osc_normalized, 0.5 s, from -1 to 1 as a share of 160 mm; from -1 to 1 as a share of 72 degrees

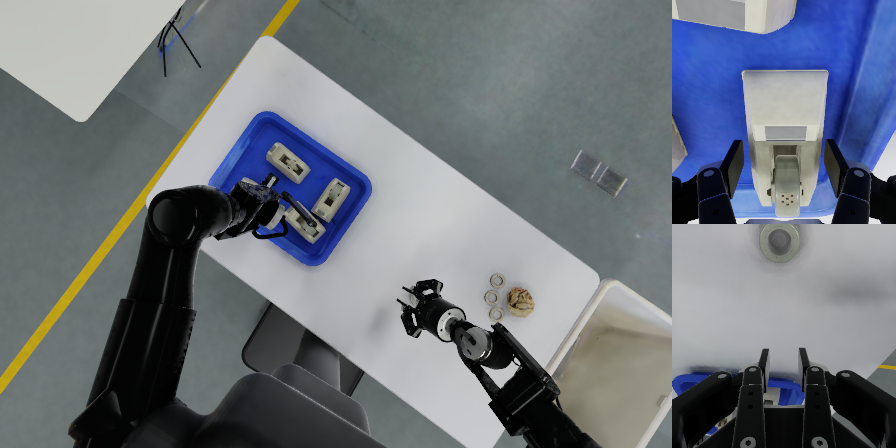R 281 -70 128, -6 42 -91, -99 -13 0, 29. L 275 384 37, 0 34 -94, -100 1 0, 65. Camera 306 148 1003, 3 2 -100, 56 -83 0

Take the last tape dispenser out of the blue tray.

[0.000, 0.000, 0.000, 0.000, 0.000, 0.000, 0.32, -0.001, -0.040, 0.195, 0.001, 0.002, -0.001, -0.65]
